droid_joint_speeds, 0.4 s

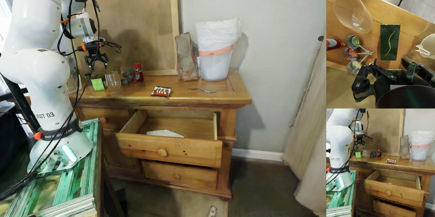R joints 43 29 40 -102 -23 122 18, 137 630 112, 1 0 -100, -97 25 -1, 87. Camera 224 -584 354, 24 85 -47, 94 -32 -11

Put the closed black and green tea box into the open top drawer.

[0.01, 0.00, -0.04, -0.16, -0.04, 0.16, 0.04, 0.00]
